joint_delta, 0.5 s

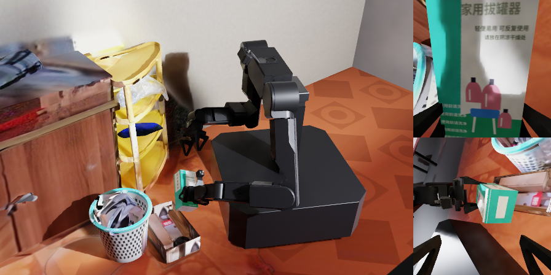R joints 2 10 17 -110 -53 5 71, 423 -19 362, 22 80 -56, 50 -58 -64, 99. L joints 2 -32 -26 93 -18 -39 -6, 468 147 237, 49 -60 -64, -86 -20 -47, 71. Torso joints 311. Base. Camera 610 1584 1538, -13 -82 -56, -99 15 0

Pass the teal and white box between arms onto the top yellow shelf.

R491487528530503491474500 L458475498525459567594490 B500500500
